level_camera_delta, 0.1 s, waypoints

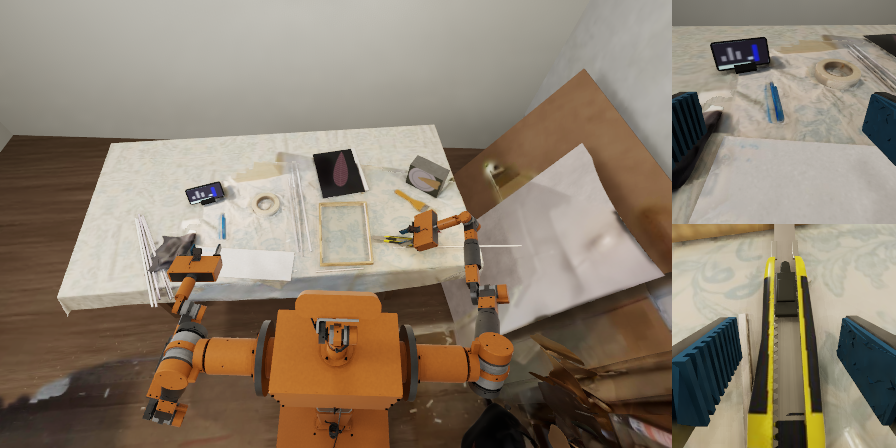R 306 1315 778, -69 72 9, 13 0 99, 53. L -475 1162 639, 1 39 92, 100 -2 0, 88. Camera 1348, 1 84 54, 100 -1 0

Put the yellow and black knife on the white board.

R499503499500500500499 L500504499500500500500
